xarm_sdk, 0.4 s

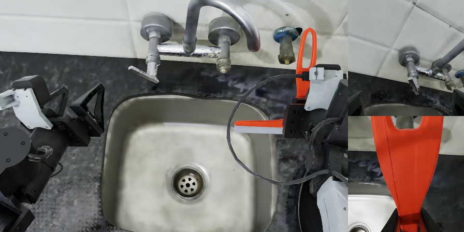R 345 -274 383, 73 4 -68, 5 -100 0, 18. L 294 133 474, 95 -24 -22, -11 -87 48, 83. Camera 40 -47 1023, 38 3 -93, 7 -100 0
right.set_servo_cartesian([345.4, -274.4, 382.8, -179.7, -47.2, 2.6])
right.set_gripper_position(157)
left.set_servo_cartesian([293.9, 133.5, 474.2, 114.2, -58.0, 54.8])
left.set_gripper_position(715)

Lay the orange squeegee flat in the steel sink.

right.set_servo_cartesian([287.0, -243.7, 370.2, -179.4, -33.5, -0.1])
right.set_gripper_position(0)
left.set_servo_cartesian([293.8, 133.4, 473.9, 114.3, -58.0, 54.8])
left.set_gripper_position(723)
